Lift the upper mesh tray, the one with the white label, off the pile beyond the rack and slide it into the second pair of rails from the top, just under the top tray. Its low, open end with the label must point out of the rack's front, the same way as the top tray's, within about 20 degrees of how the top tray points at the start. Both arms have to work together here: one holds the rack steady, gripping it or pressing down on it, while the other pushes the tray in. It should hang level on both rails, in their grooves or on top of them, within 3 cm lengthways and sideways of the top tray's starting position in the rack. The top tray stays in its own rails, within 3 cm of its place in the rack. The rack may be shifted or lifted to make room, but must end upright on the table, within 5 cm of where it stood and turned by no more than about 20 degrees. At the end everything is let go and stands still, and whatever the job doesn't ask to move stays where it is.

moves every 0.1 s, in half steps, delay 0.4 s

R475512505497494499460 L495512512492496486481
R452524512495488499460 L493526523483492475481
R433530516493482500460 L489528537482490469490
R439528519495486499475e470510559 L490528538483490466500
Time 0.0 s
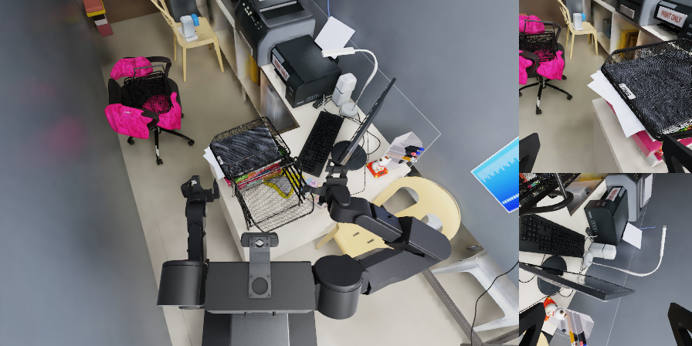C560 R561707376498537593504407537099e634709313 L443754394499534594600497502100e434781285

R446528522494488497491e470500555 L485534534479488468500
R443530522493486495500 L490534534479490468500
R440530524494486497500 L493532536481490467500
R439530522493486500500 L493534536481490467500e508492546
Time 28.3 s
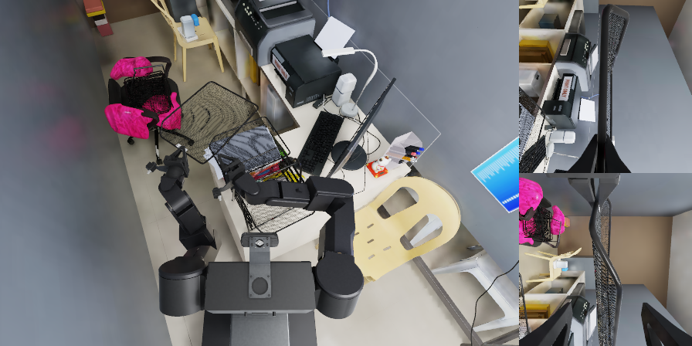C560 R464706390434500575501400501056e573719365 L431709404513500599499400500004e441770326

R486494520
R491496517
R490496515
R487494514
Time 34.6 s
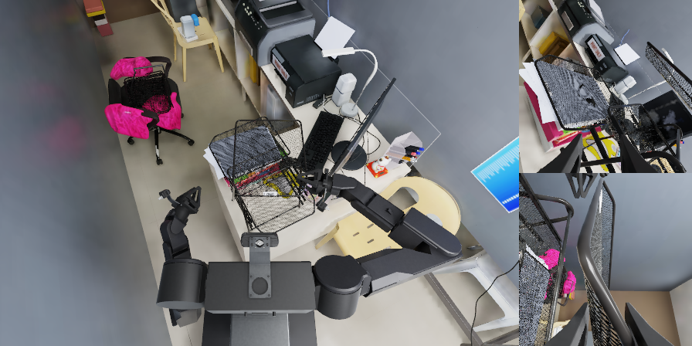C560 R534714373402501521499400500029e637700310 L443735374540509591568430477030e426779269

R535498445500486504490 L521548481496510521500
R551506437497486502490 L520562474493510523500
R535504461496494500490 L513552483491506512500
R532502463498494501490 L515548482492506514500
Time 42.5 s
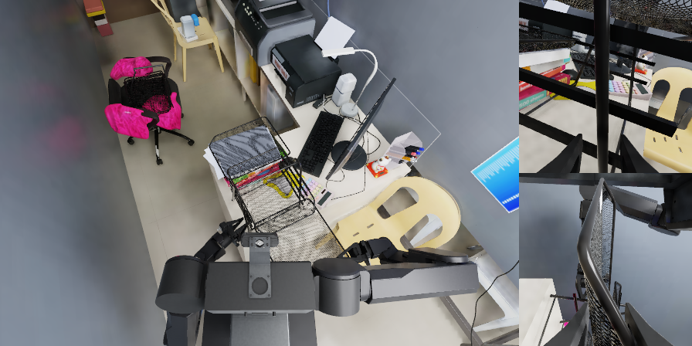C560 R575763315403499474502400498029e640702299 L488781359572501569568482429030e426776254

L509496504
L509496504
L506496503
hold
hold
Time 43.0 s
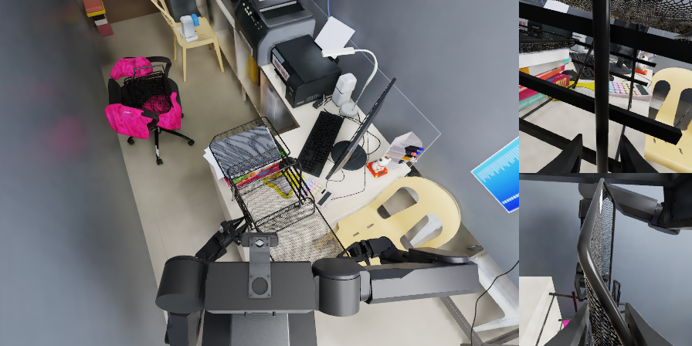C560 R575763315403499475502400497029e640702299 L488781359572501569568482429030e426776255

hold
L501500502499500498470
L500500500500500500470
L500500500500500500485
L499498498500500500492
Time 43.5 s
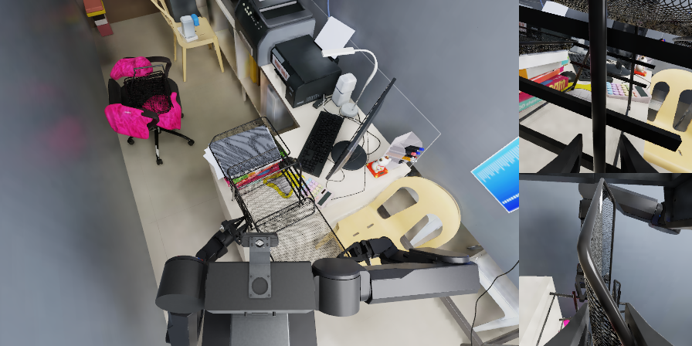C560 R575763315403499475502400497029e640701299 L489781360572500569568481429030e427777256

L501498497500500500492
L499498498500500500492
hold
hold
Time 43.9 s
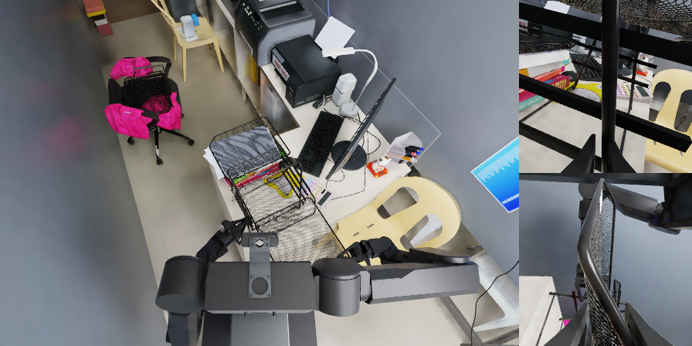C560 R575763315403499475502400497029e640701299 L489781360572500570568481430009e427777256

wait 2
R500498507500498500490
R499498514
R493496527
R487498533
R481498534
R477500536
R475500540
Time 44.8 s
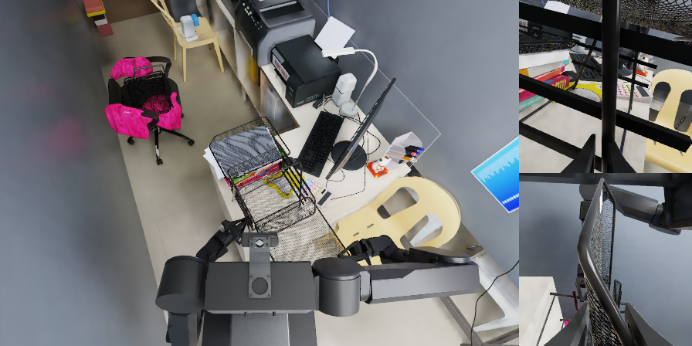C560 R575763317403500474501400497029e640701299 L489781360572500570568481430009e427777256

R472500547
R470500552
R471500554
R473502557
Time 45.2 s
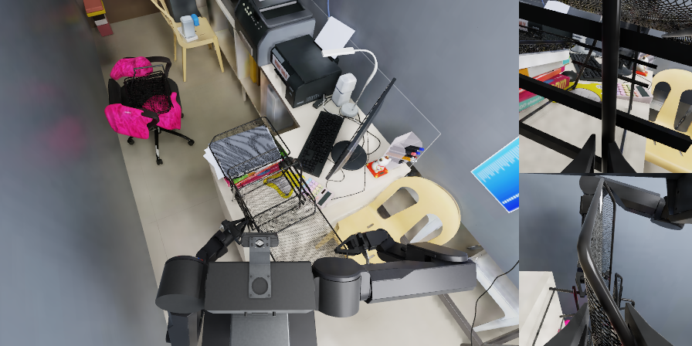C560 R572762324404500473500400498029e639703302 L489781360572500570568481430009e427777256

R473504560
R469504567
R466504573
R473502557e481514543
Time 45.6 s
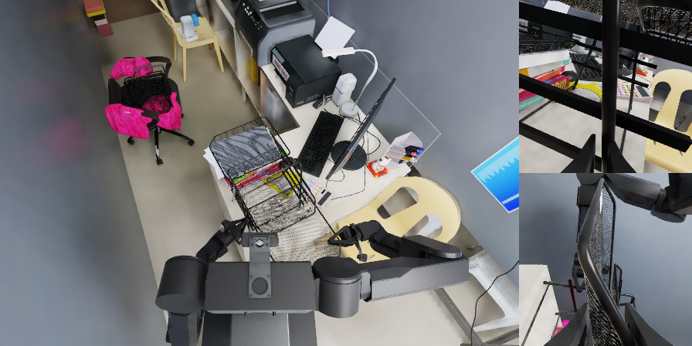C560 R567761331404499473501400498029e638705305 L489781360572500570568481430009e427777256

R473502557e480512544
R471506561
R471506554
R469504558
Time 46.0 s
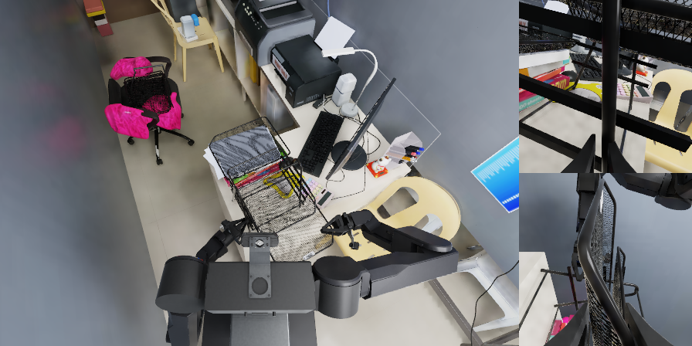C560 R561761343404500473501400497029e635709312 L489781360572500570568481430009e427777256

R472502563
R473502560
R476500554
R482504545
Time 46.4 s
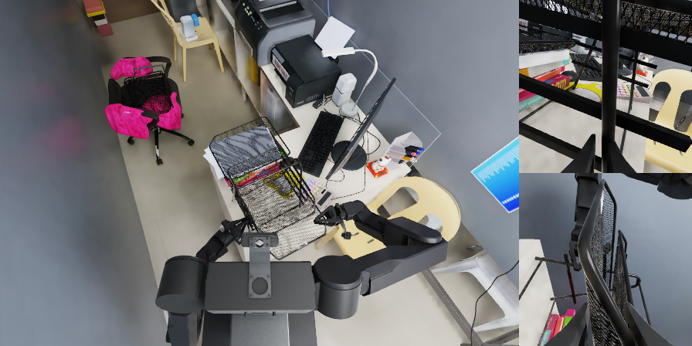C560 R556762352404500473501400498029e631711319 L489781360572500570568481430009e427777256

R483502542
R486502539
R490500527
R493502523
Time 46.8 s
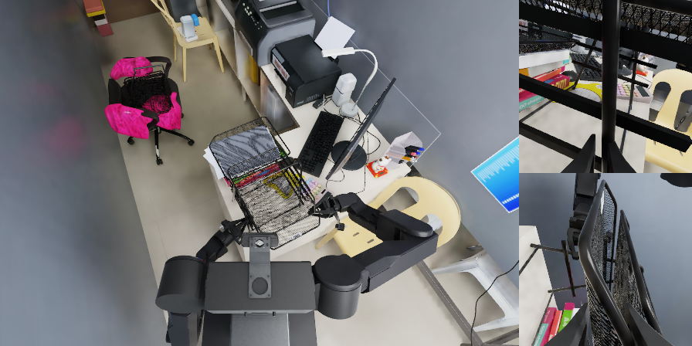C560 R551762361404500473501400498029e628713325 L489781360572500570569481430009e427777256

R493502523
R490502527e484498523
R489500525e485498525
R490504522
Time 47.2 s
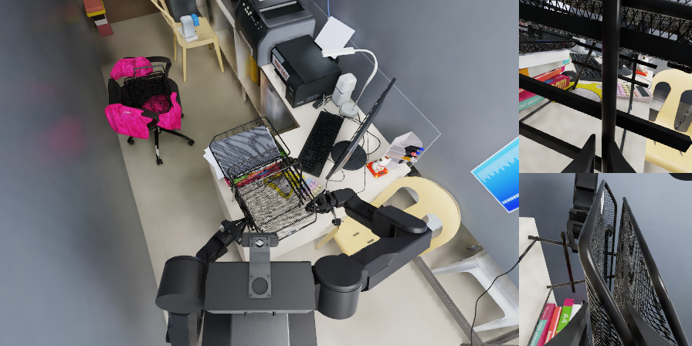C560 R548762365404500473501400497029e625715329 L489781360572500570569481430009e427777256

R492508518
R495508515
R497506511
R498504508
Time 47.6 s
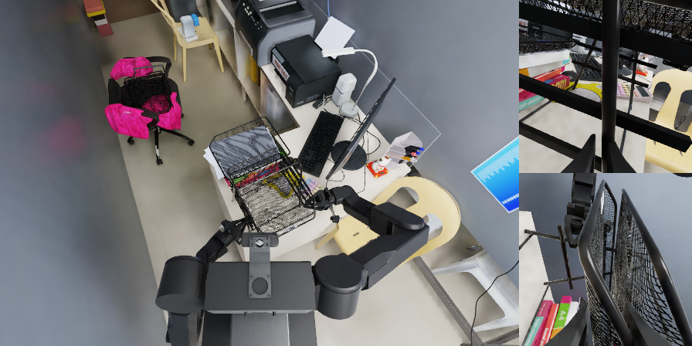C560 R547761369404500473502400496029e623714331 L489781360572500570568481430009e427777256

R498504508
R498504508
R498504508
R499504505
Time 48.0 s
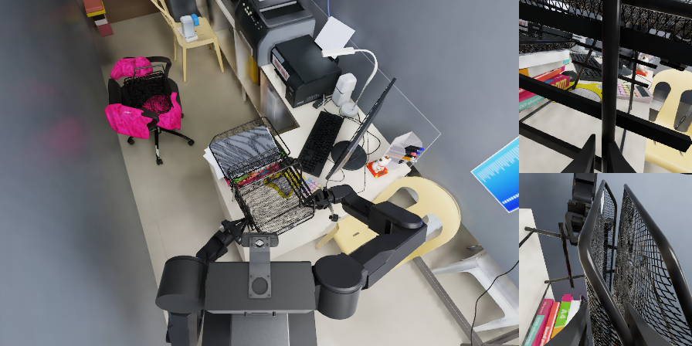C560 R546762370404500473501400497029e622715332 L489781360572500570568481430009e427777256

hold
hold
hold
hold
R503504501499500498514 L499500498500500500522
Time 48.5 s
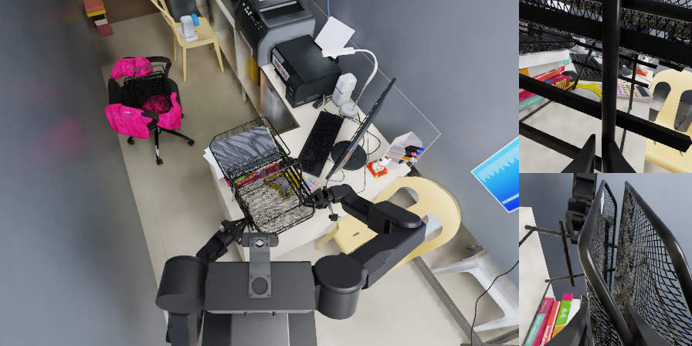C560 R546762371404500474501400497029e622715333 L489781360572500570568481430009e427777256

R504510500499500498512 L495500496500500500522
R526510501499506498511 L475498477500500500518
R545512502499512498500 L459500461
R540514497498510497500 L459504466
R544516495495512496500 L464504470
R538514494496510498500 L469494474
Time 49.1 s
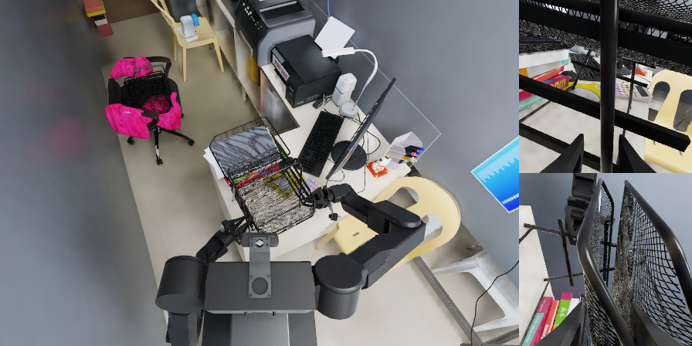C560 R546762371403499474502400496038e622715333 L489781360572500569568481429029e426776255

R540516493496510498500 L462498471
R535516493495510496500 L468504477
R533516492495508496500 L481498488
R529514490496506498500 L490496494
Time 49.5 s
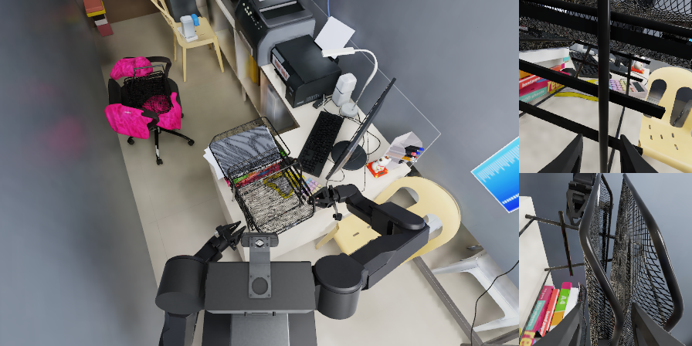C560 R553761373402499480502400495039e624714330 L483781353573500569568482429030e422773250

R528514493496508498500 L492496498
R527516491496508498500 L492498498
R528516493496508498500 L492500498
R526516494495506496500 L492500498
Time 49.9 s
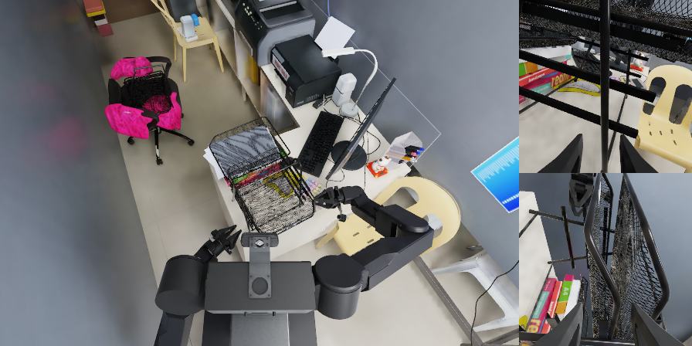C560 R557761373401499485502400495039e626713328 L480781350572501569568482429030e419771247

R524514493495506496500e506494494 L495500499
R519514493496504498500
R515516489495502496500
R510512494
